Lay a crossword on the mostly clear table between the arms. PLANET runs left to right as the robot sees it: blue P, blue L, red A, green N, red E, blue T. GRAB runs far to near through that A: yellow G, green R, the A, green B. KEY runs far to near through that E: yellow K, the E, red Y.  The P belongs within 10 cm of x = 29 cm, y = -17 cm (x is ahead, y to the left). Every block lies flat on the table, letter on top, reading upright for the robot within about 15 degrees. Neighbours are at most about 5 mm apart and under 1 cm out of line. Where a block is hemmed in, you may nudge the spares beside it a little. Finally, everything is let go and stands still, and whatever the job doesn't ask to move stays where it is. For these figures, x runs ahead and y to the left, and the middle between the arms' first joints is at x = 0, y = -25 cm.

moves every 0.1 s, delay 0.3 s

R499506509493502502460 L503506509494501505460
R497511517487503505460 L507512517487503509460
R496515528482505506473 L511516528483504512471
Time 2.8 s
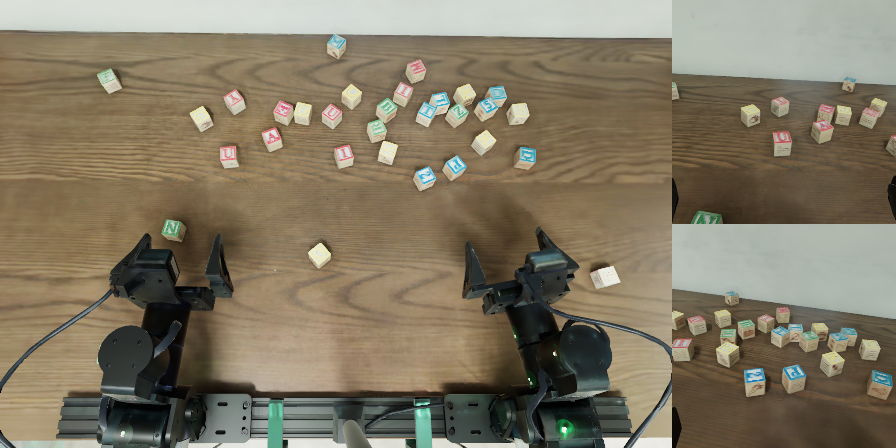C571 R559657294484515598598493517101 L445655293502513599600495498100

R497502535486507506490 L514504535487505513490
R498493536491507506495 L513495534492504512495
R498494537492508505500 L512497536493505512500
R496495539492508505500 L513496539493505512500
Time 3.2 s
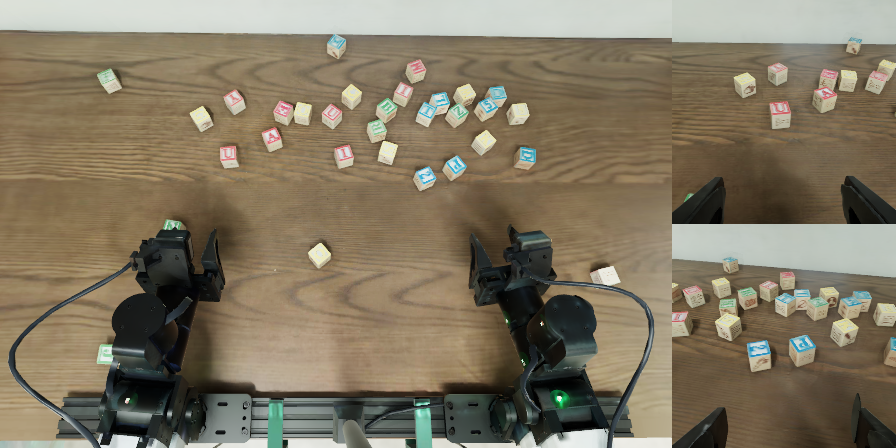C571 R557665301485534593599500516053 L448663300504532595600502495051

R495491539494508505500 L513495538494506511500
R495491541494509505500 L515494539494507511500
R495492543493509505500 L515494541494508511500
R495494540493508505500 L516493540494508510500
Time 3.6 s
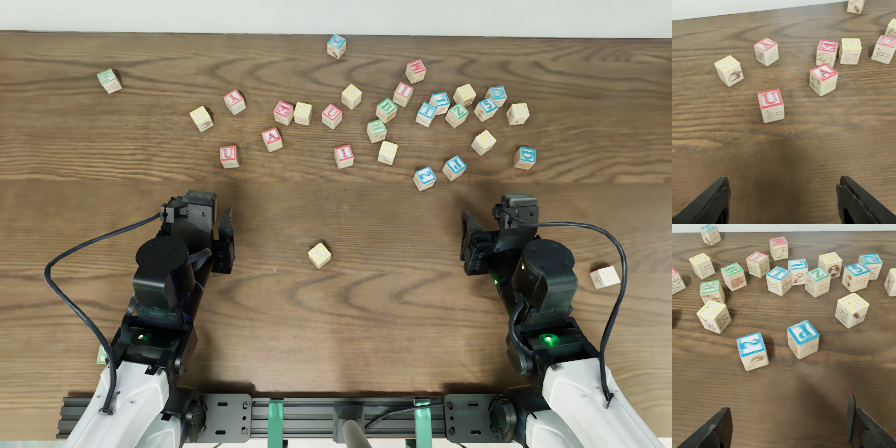C571 R556670312489549587599506509053 L452668311505548587599511488051

R495495541493509504500 L516497539493508510500
R493497542492509504500 L518499541492509510500
R493496541493509504500 L517499540493509509500
R493496542493509503500 L518499540493511509500
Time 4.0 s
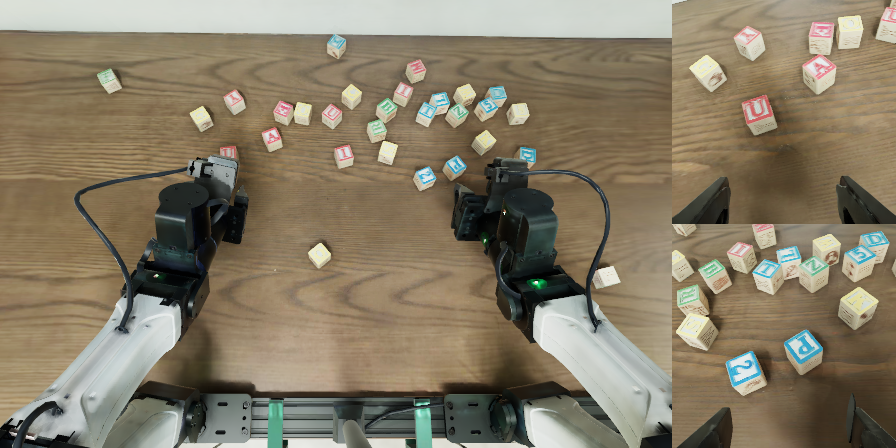C571 R554672323493560580599511500053 L456670322505559581596518481051

R493497544493510503500 L519500542492512508500
R493496542494509503500 L519499540493511507500
R493497542494510502500 L521500541493513506500
R492498543493511502500 L522501541492514506500
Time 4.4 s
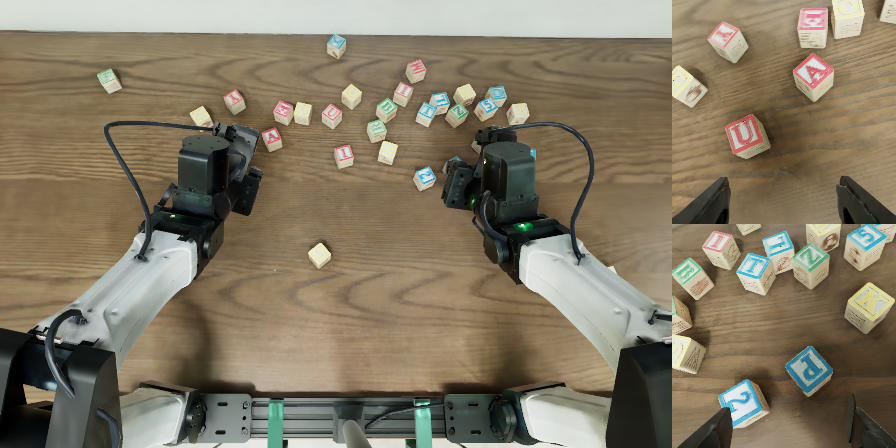C571 R553676335497571570599514490053 L459674334504571571593524471051

R492498542494510502500 L522501540493513505500
R492497543494511501500 L522501541493514505500
R492497545493511501500 L523501542492515505500
R491495543495510501500 L522500540494514504500
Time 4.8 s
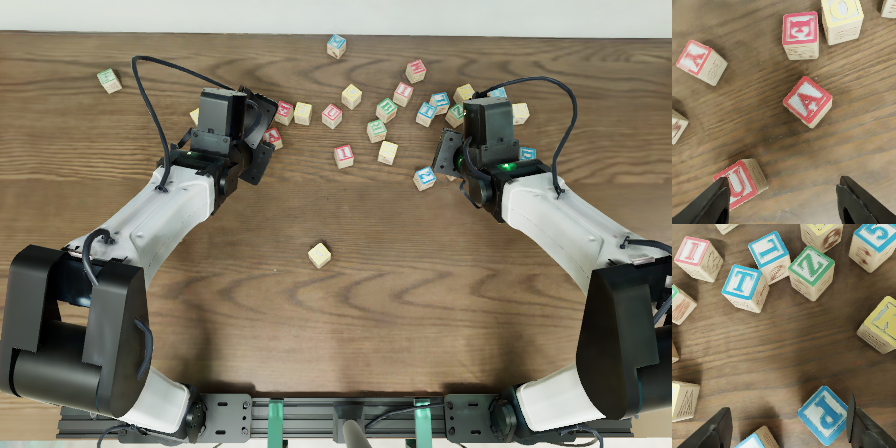C571 R551679347502580560597514479053 L463677346505580560588525459051

R491496542496511500500 L523500540494514503500
R492496539495510499500 L523499537493514502500
R492497539496510499500 L522499536495514501500
R494497531499508499500 L519499529497512501500
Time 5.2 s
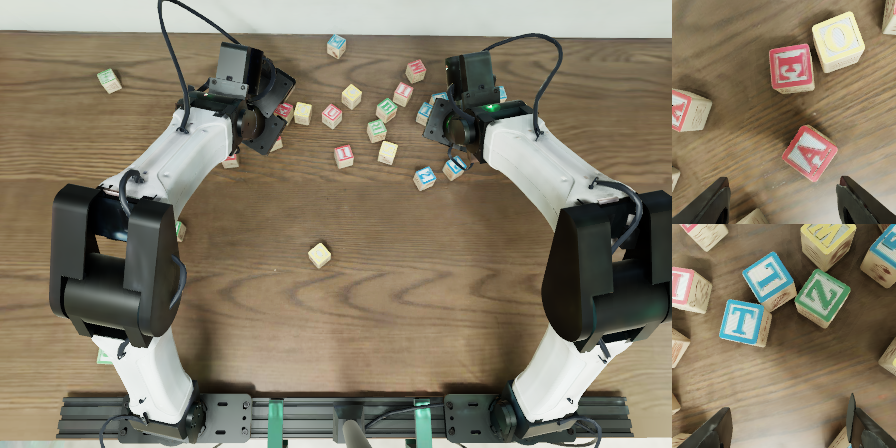C571 R550681358506587548594511467053 L468680357506588547582523447051

R494499525500507499500 L516502522497511500500
R495502520499506498500 L514505518497510500500
R495504518499506498500 L514507515497510500500
R495505515499505498500 L512508513497509500500
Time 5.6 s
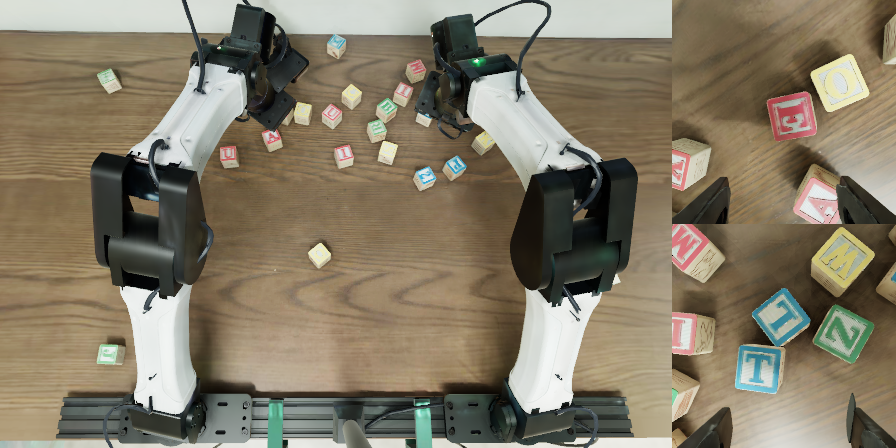C571 R548682366510591541591509458053 L471680366508592539576520438051

R496504513499504498500 L511507512498508499500
R495502513500503498500 L511505511499507499500
R496502513500503498500 L510505510499507499500
R496503513500503498500 L510506510498507499500
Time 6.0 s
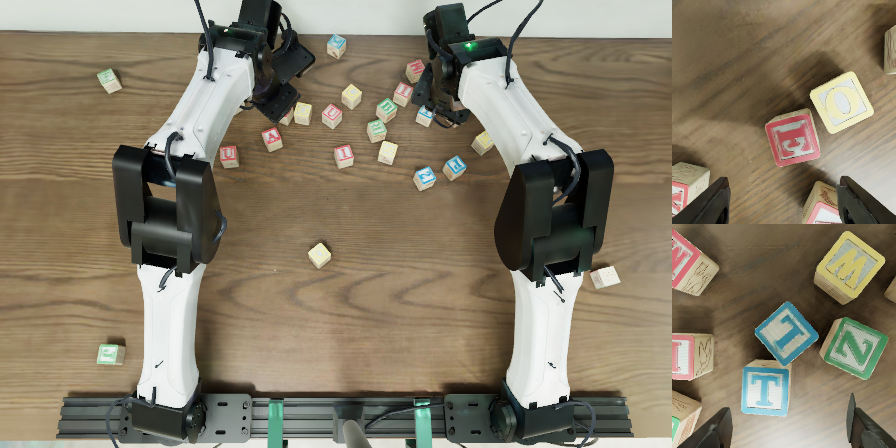C571 R548685370512593535588506453053 L473683370509594533572517433051

R496502511501503497500 L509506508499506499500
R496501508501502497500 L508504507503527506500
R496499506502501497500 L507502504506547513500
R496497506502500498500 L507500504509564518500
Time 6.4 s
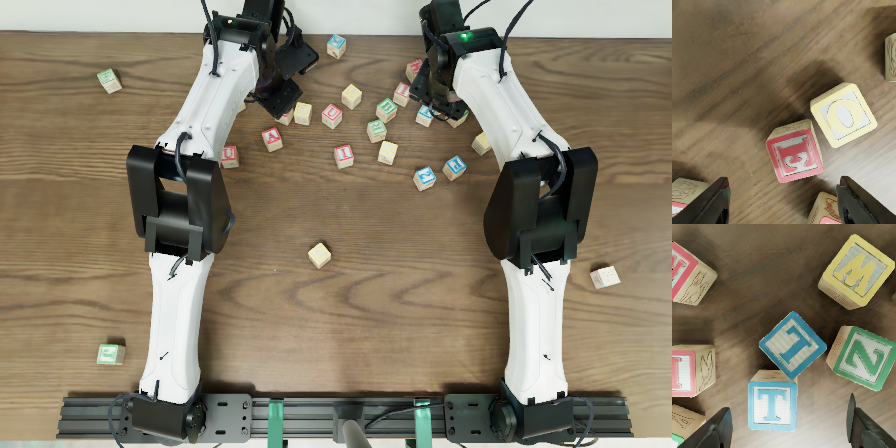C571 R548686372513594533587505450053 L474684372509595530570516430051

R497498506502500498500 L507502503510573521500
R497498506502500498500 L507503502511577523500
R498500503 L507504502511579523500
R499501501 L507504502508558516500
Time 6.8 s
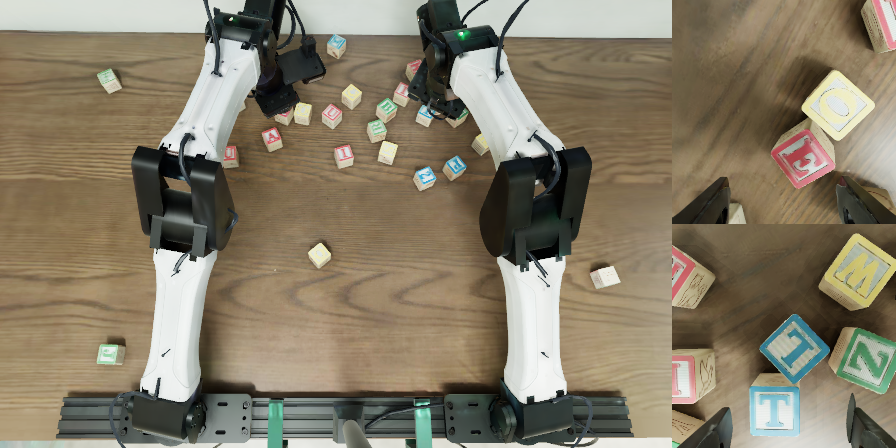C571 R547686373514594533586505450053 L474684372510595531526527407051

L507504502505537509500
L507504502502520504500
L507504502501512501500
L507504502501507500500
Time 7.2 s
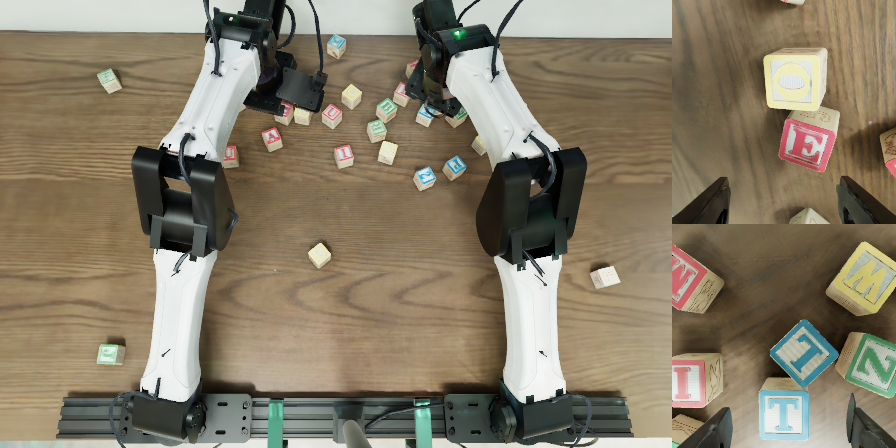C571 R547686374515593534586504450053 L475684371511594531465533412051

L507504501500505499500
L507503501500503499500
L506502502
L504500501
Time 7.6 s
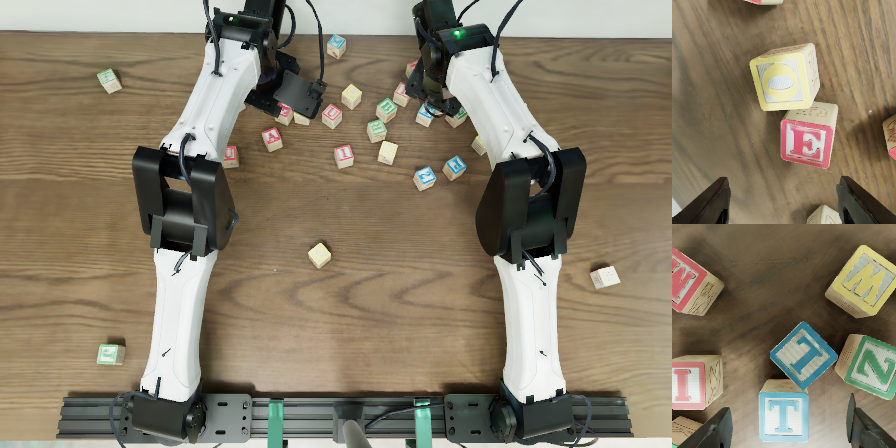C571 R547686374516593534586504450053 L475684371512594531457533416051

L502498500
hold
hold
hold
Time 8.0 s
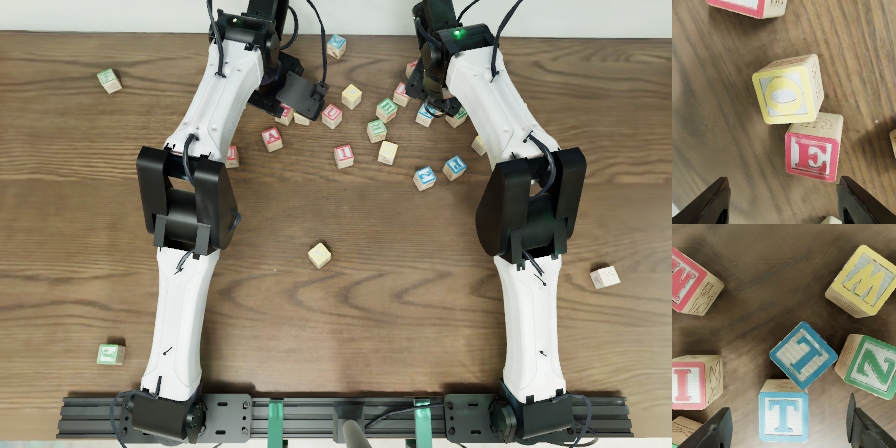C571 R547686374516593534586504450053 L477685372513594531456533417051

R495503500500498500500 L497510500499499499500
R490506501 L494518501498498499500
R490506500 L493520500498498500500
R492512500499498499500 L493526497496498501500
R495514501 L494529495495498501500
R498514502 L494527495495498501500
R499514500499499499500 L493523495495498501500
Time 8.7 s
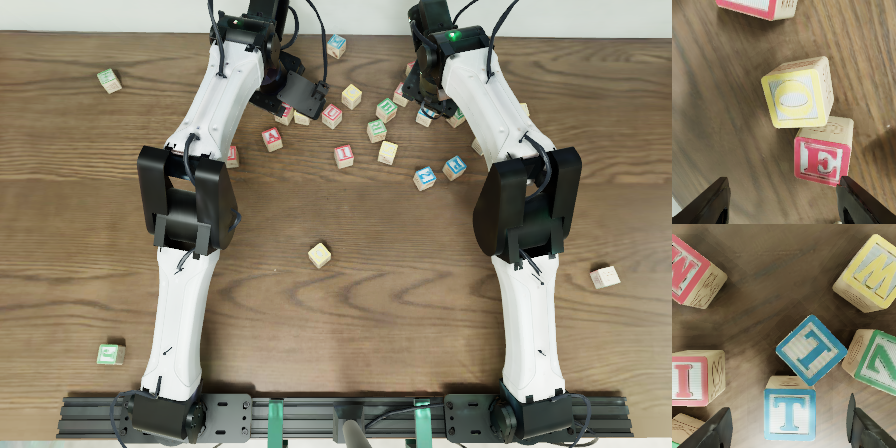C571 R545688373515593533587503451053 L477687373514594531456534417051

R500514497 L493522495496498501500
R500516496497499499500 L494523495495498501500
R500517496497499499500 L494524494495498501500
R500516495497499499500 L493524493495498501500
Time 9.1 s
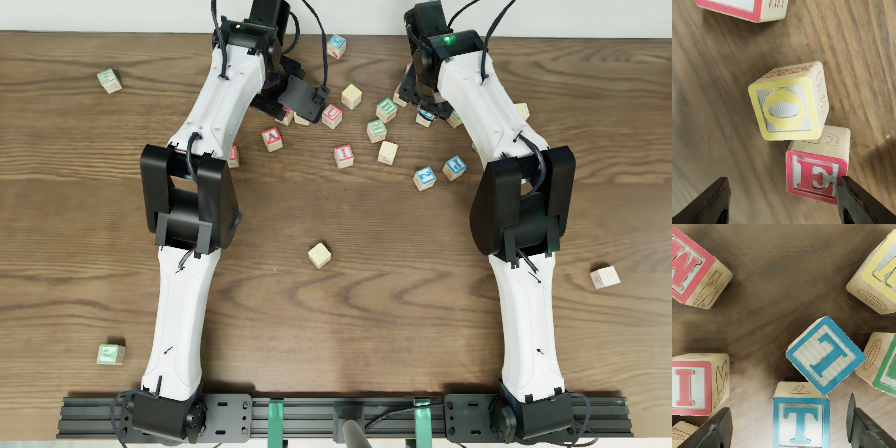C571 R544690375515593534587504451053 L477689373514594531456534417051

R500515495497499499500 L493524493494498501500
R500514495497499499500 L493524492494498501500
R500514495497499499500 L493524492494498501500
R500512495 L493524492494498501500
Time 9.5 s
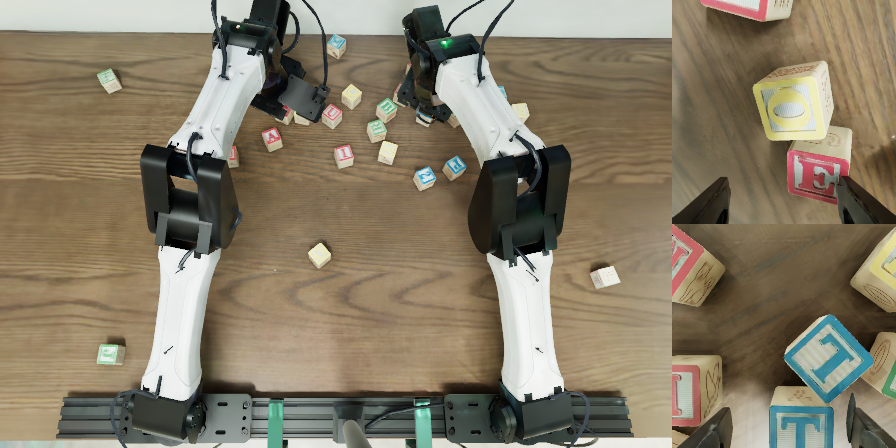C571 R544692374515593533587503451053 L477689374514594532456535417051

R500509496 L493524492494498501500
R500507496 L493524492494498501500
R500507496 L493524492494498501500
R500507496 L493523492494498501500
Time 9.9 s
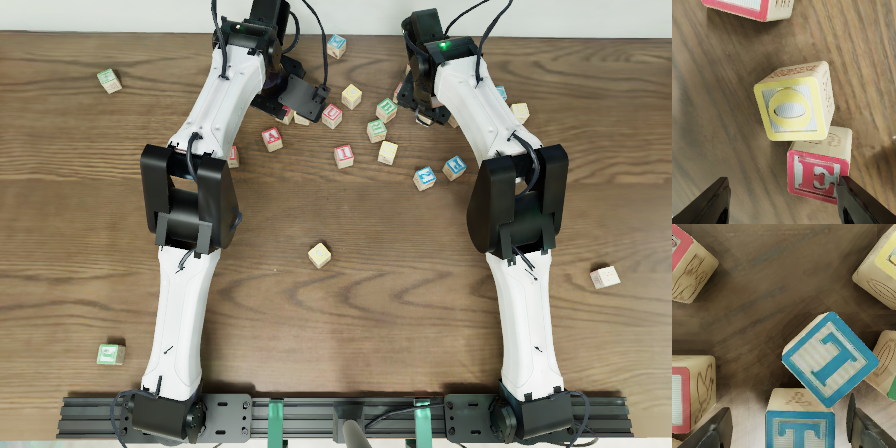C571 R544694374515594531587502451053 L477689374514594532456535417051

R500507496 L493523492494498501500
R500505496 L493523492494498501500
R499502498 L493523492494498501500
L493523492494498501500
L493523492494498501500
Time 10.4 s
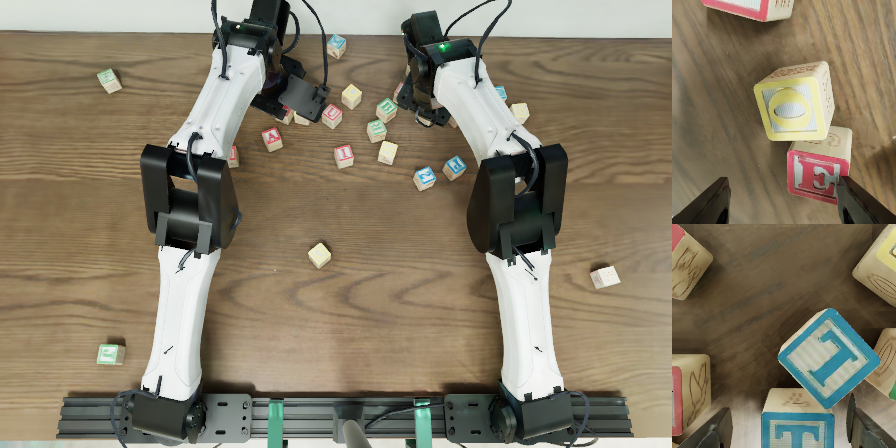C571 R545696373516594531587501451053 L477689374514594532456535417051

L493523492494498501500
L493523492494498501500
L493523492494498501500
R500499500501500500469 L493514492495498501500
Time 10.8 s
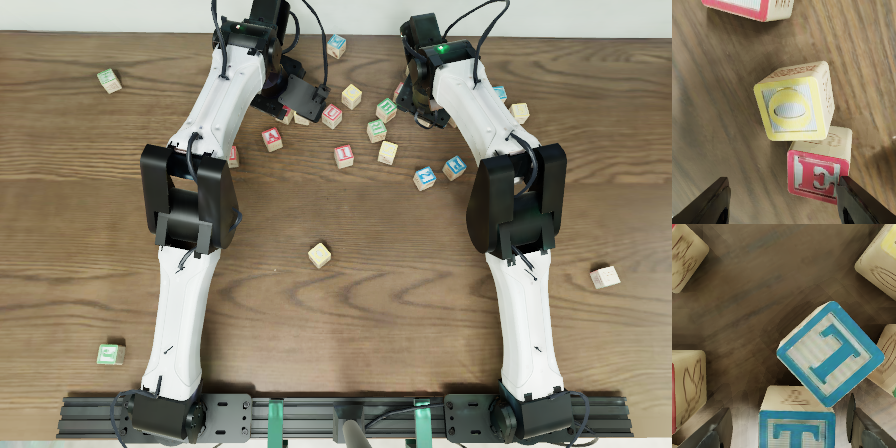C571 R544696373516594530588501452053 L477689374514594532456535417051

R500499500501500500469 L493505492497498501500
R501499500500500500486 L493496493
R500498499500500500493 L493488493499498500500
R501498500500500500493 L495488495
R501498500500500500492 L497488496500498500500
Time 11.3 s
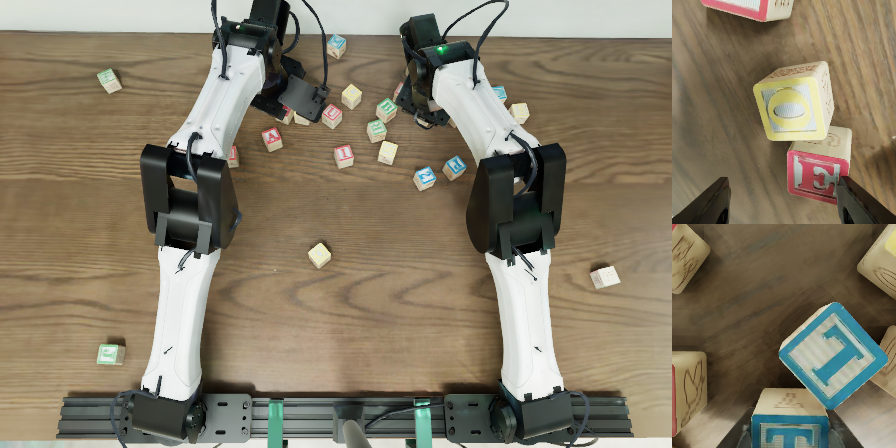C571 R544696373516594531588501452029 L477689373514594531456535417051

R500483500502500500490 L497488498
R500468500504500501490 L497488499
R500468500504500501490 L497487501
R500454503507500502490 L497487501
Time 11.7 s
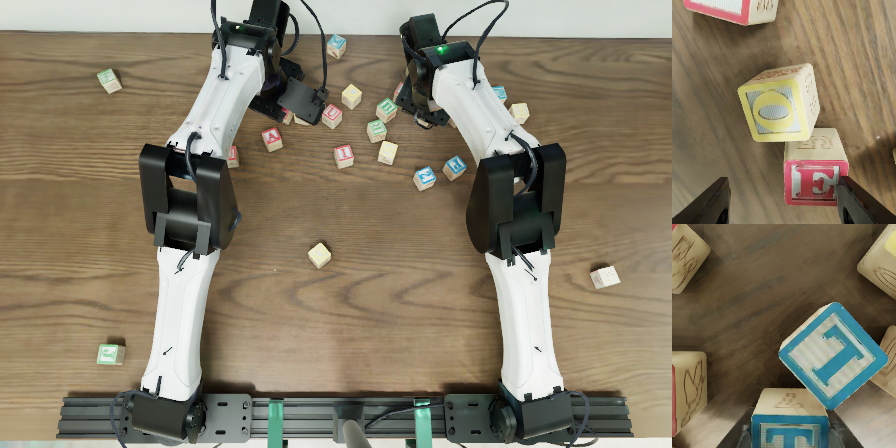C571 R544696373516594531588501452029 L477689371514595529456532416051

R499442504509500502490 L496487501
R499446504509500502490 L497487502
R496453494508495502490 L498487502
R493462483505490502490 L498487502
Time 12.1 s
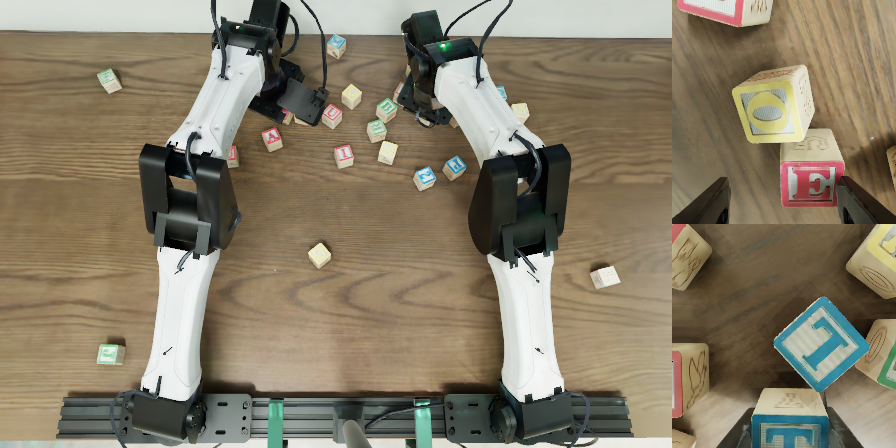C571 R545691372516594531588501452029 L477690371514595528456532416051

R489471470503488501490 L498487503
R484475465504487502490 L498489503
R482478462503488503490 L498494502
R486480474503491503490 L498500501
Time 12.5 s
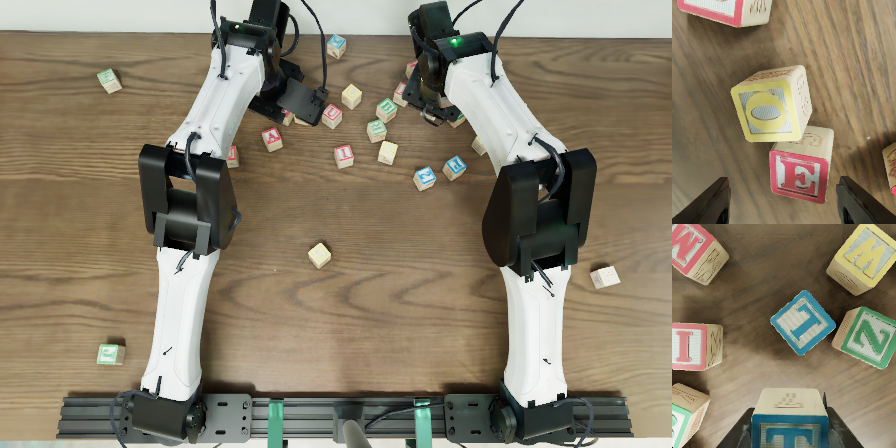C571 R544683366514593535591502458029 L477688371514595529457532416051

R487482476503492503490 L498502501
R487484472503491503490 L498502501
R485484463503490503490 L498502501
R486482476504492504490 L499502501
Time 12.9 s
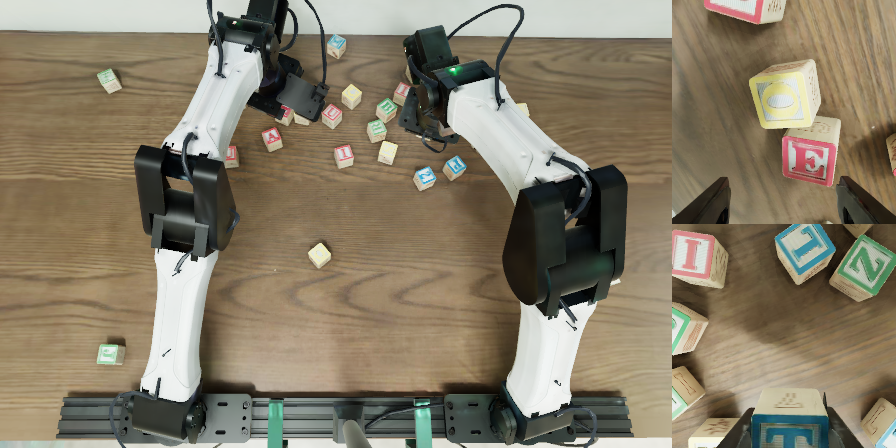C571 R541682355511593536594502467029 L477686371514594530457533416051

R486482476504492504490
R486485472504491504490
R484487462503489503490
R485485475503492503490
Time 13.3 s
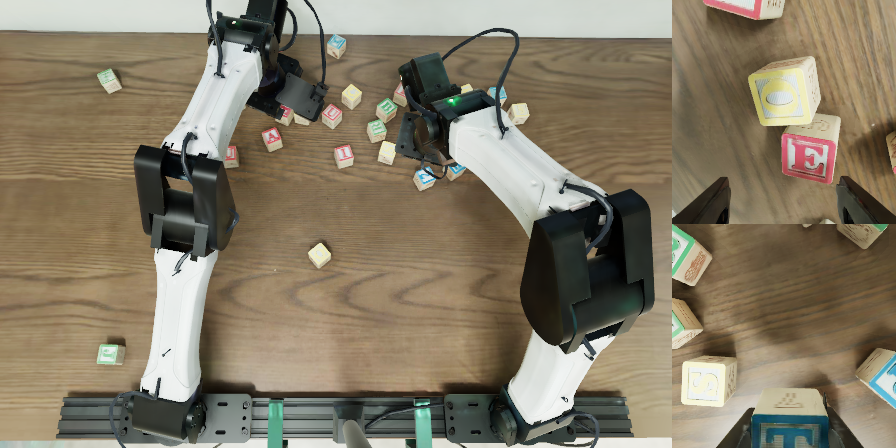C571 R537681344507593537597502475029 L476686371514594530457533416051

R486488476503492503490
R488493474503492503490
R487496469503492503490 L500502500
R487494474503492504490 L500503499
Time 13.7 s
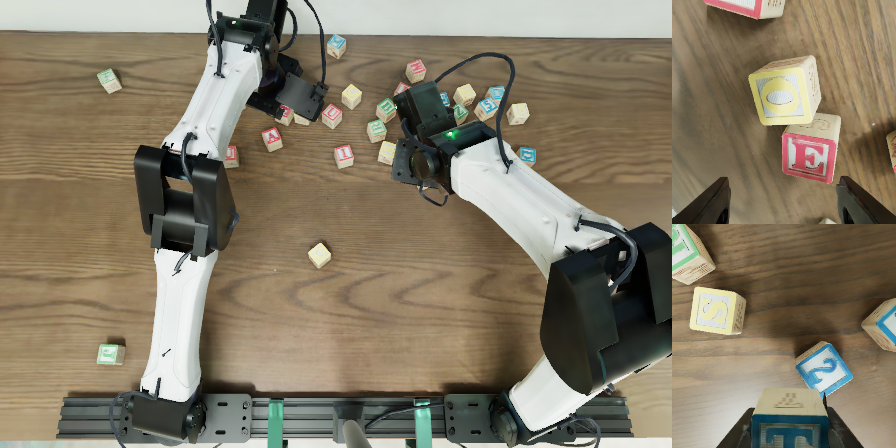C571 R534680333504592538599502484029 L476686372514594531457534416051

R488495481503493504490 L500503499
R491498487503494504490 L500503499
R491499490503494503490 L500503499
R492498491502495503490 L500503499
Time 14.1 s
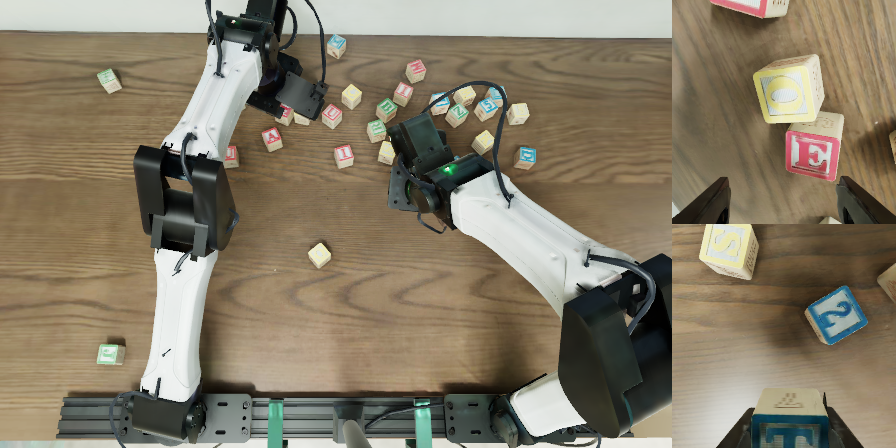C571 R532682322501592538600502492029 L476685372514594531457534416051

R492496493502495503490 L500503499
R492494495503496504490 L500503499
R492495495503496504490 L500503499
R492495495503496504490 L500503499
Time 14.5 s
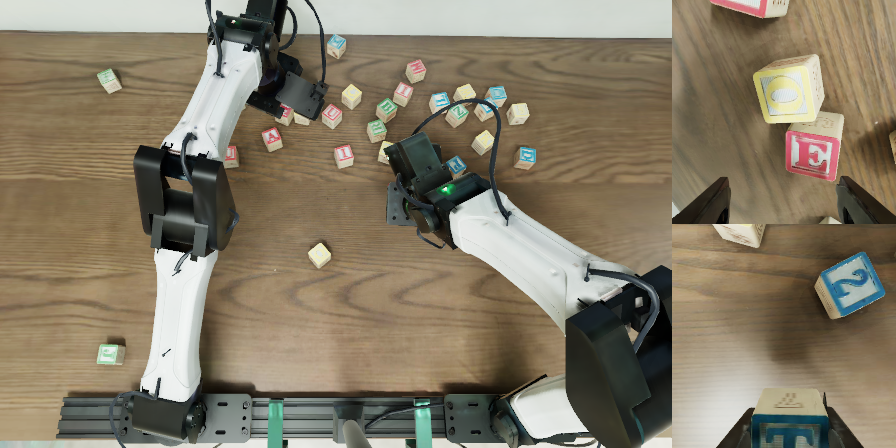C571 R531685318500592538600501497029 L476685372514594531457534416051

R492495496502497504490 L500503499
R493493498502498504490 L500503499
R493491501502498504490 L500503499
R493490502503499504490 L500503499
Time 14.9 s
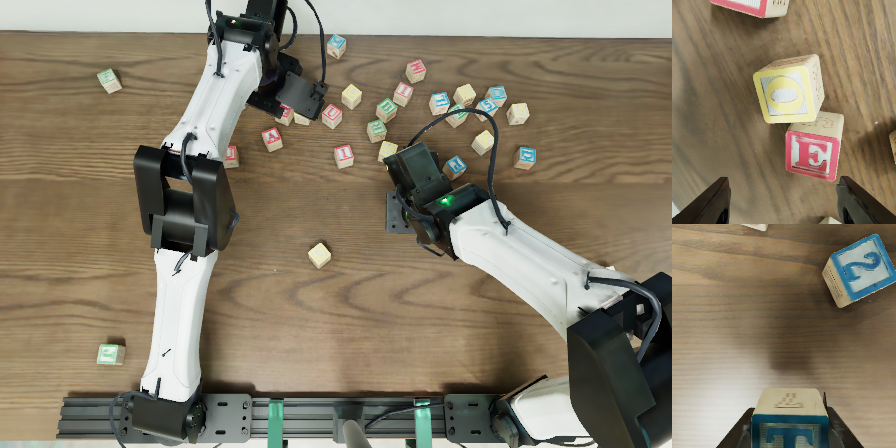C571 R530687316499592539600501500029 L476685372514594531457534416051

R494490502503499504490 L500503499
R494490502503499504490 L500503499
R495493501502499503490 L500503499
R497497501 L500503499
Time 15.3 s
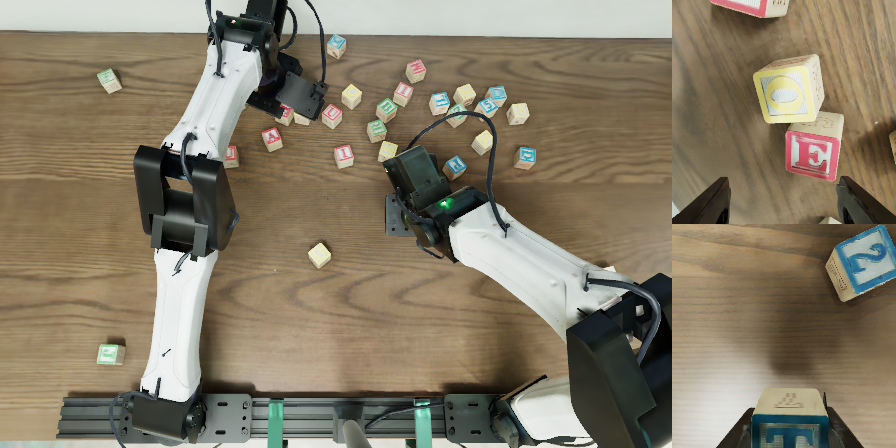C571 R530686316498592539600502501029 L476685372514594531457534416051

L500503499
L500502499
L500502499
L500502499
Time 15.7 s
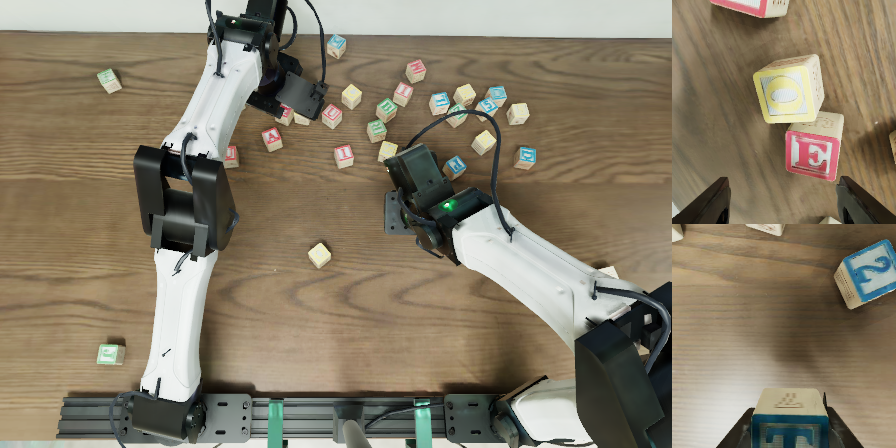C571 R529685316495591541600504502029 L476685372514594531457534416051

L500502499
L500503499
L500502499
L500502499
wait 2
R502502502499501500490 L498510498499500501500
R503503503498501501490 L497519497498499501500
R503511503497501500490 L497521498498499501500
R502517503496501499490 L498516501
R503521502495501498490 L499512502499500500500
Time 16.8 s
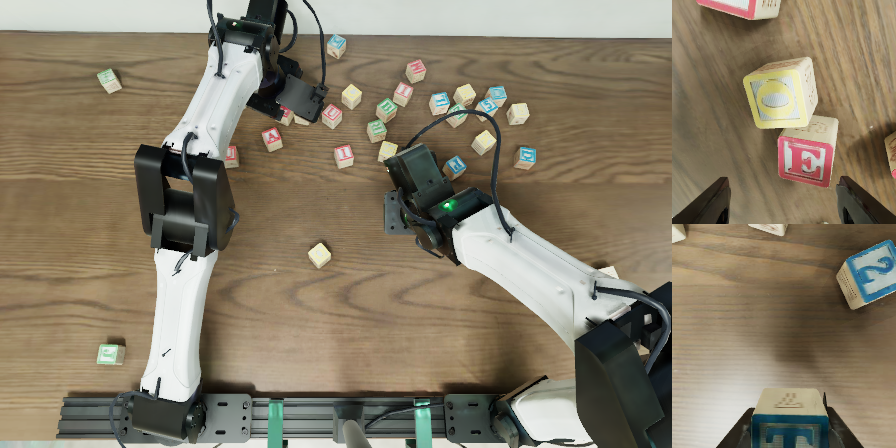C571 R528685316495591541600505502029 L476689371513595529457531415051

R504523501494501497490 L499507502
R504519502495501498490 L499503502
R503517502496501498490 L499496504
R503515503497502499490 L499494504
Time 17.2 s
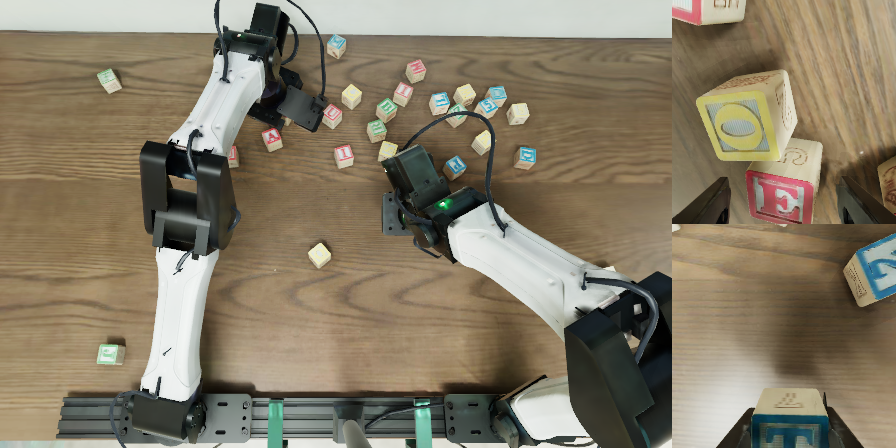C571 R528688316495592538600504503029 L476696370512596526457528414051

R503515503497502499490 L499495504
R504514502496502498490 L499495504
R504514501496502498490 L499495503
R504513502497502499490 L499494504
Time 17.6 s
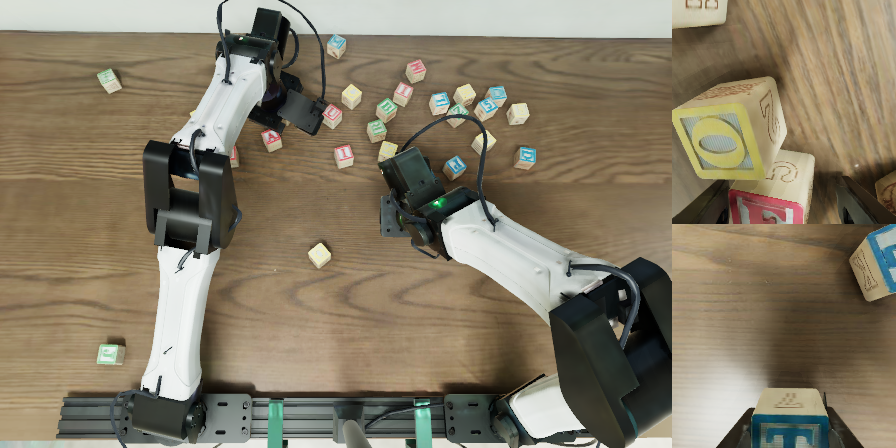C571 R528691316496593537600503503029 L476697369512596525457528414051

R503510503498502499490 L499494503
R503509503 L499494504
R504508502497502499490 L499494503
R504508502498502499490 L499494503
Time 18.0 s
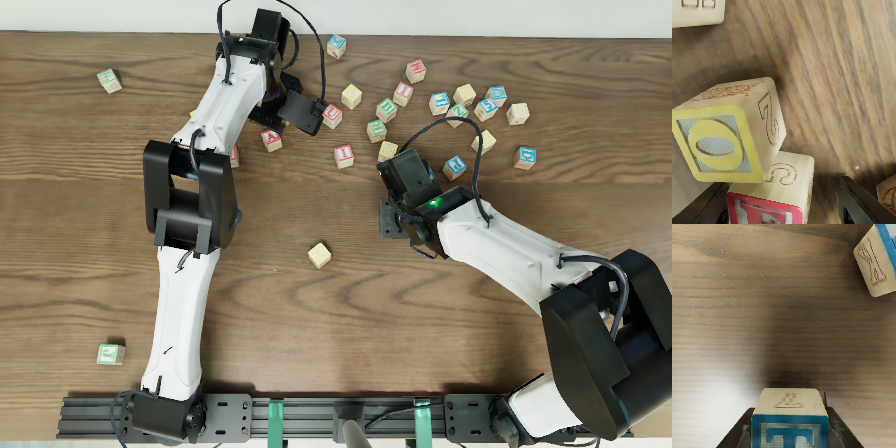C571 R528693316497593536600503503029 L476697369512596525457528414051

R503507502 L499494503
R504507502 L499494503
R503505502 L499494502
R502501503 L499494503
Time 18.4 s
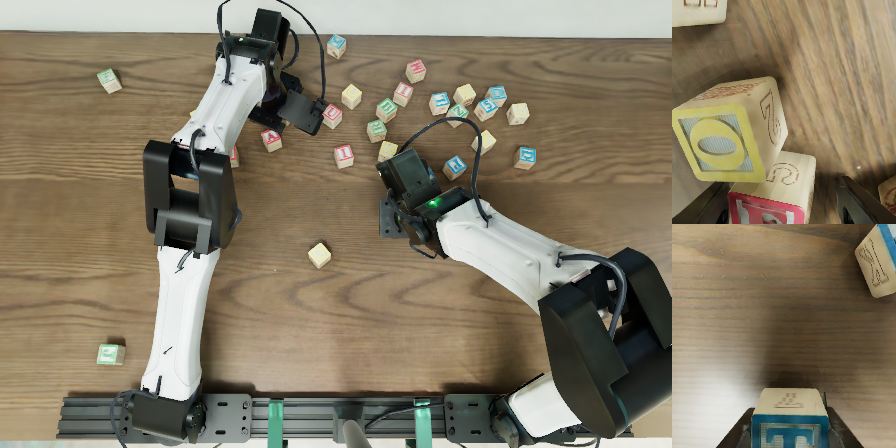C571 R528694316497594535600502503029 L476697370512596526457528414051

R501499504 L499494502
R500498504 L499494502
R500498503 L499494502
R499497503 L500494501
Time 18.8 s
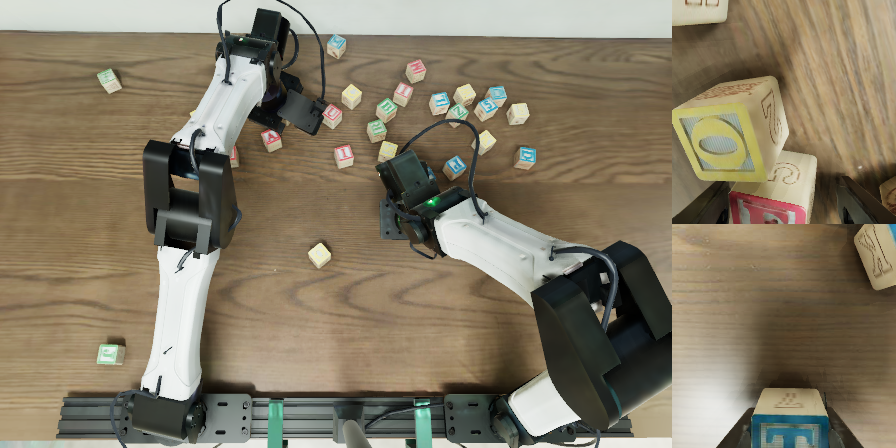C571 R529696316498594533600501502029 L476697370512596526457529414051

R499498502 L500495501
R500498502 L500495501
L500495501
L500495501
